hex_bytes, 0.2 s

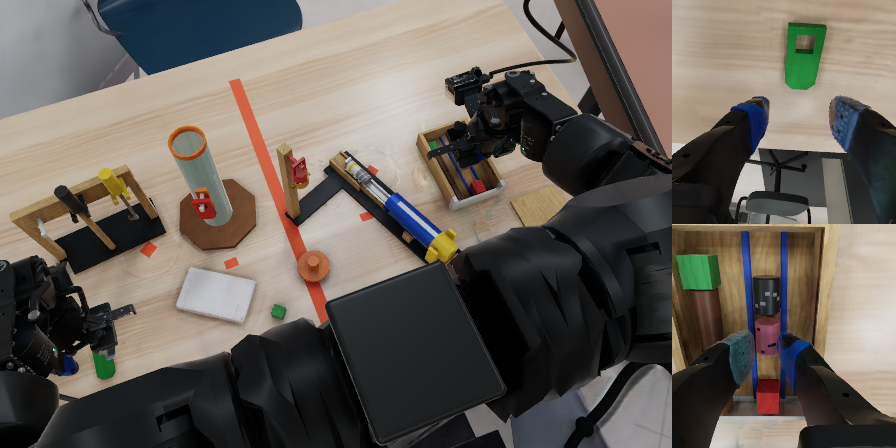R 204 775 472, -7 98 18, 93 1 36, 15. L -319 755 152, 4 99 -16, 92 3 39, 38. Camera 798, 0 91 42, 100 0 0

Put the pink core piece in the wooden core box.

80C80E7F28057F9806E5780080080080080080097A
